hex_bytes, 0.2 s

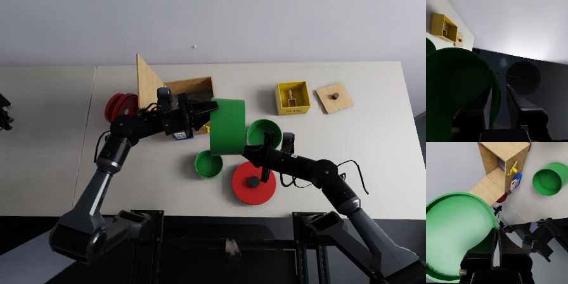R 52 727 207, -86 33 40, 0 76 -65, 5. L -33 599 279, 94 11 34, 4 -98 19, 24. Camera 1031, -5 95 30, 100 5 0

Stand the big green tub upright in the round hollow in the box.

800800800800800800FFF8038077FF7FD7FD81BFFF
